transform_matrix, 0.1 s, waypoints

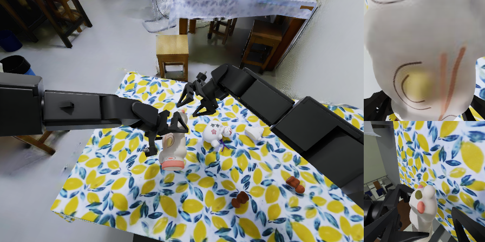R 544 8 184, -20 69 -69, -1 -71 -71, 77. L 469 47 150, -1 -70 -71, 8 71 -70, 89. Base. Camera 219 24 646, 52 1 -86, 1 -100 0
right matrix: 0.979 -0.011 -0.203 0.544 0.136 -0.709 0.692 0.008 -0.151 -0.705 -0.693 0.184; gripper: 0.077
left matrix: -0.997 0.081 -0.007 0.469 0.063 0.707 -0.704 0.047 -0.052 -0.702 -0.710 0.150; gripper: 0.089
base: 0.000 0.000 0.000

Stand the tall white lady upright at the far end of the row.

right matrix: 0.977 0.002 -0.215 0.544 0.155 -0.699 0.698 0.020 -0.149 -0.715 -0.683 0.176; gripper: 0.078
left matrix: -0.997 0.077 -0.011 0.469 0.062 0.712 -0.699 0.047 -0.046 -0.698 -0.715 0.150; gripper: 0.048
